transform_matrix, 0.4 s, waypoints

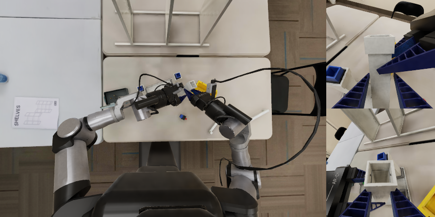R 419 -158 202, 67 57 -49, 31 -80 -51, 34. L 411 -144 177, 33 -83 -45, -91 -41 10, 51. Camera 299 0 849, 2 -4 -100, 0 -100 4
right matrix: 0.680 0.308 0.665 0.419 -0.189 -0.803 0.565 -0.158 0.708 -0.510 -0.488 0.202; gripper: 0.034
left matrix: 0.265 -0.908 0.326 0.411 -0.377 -0.408 -0.832 -0.144 0.888 0.097 -0.450 0.177; gripper: 0.051

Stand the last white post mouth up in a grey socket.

right gripper: 0.000
left matrix: 0.345 -0.878 0.331 0.397 -0.377 -0.453 -0.808 -0.086 0.860 0.154 -0.487 0.208; gripper: 0.049
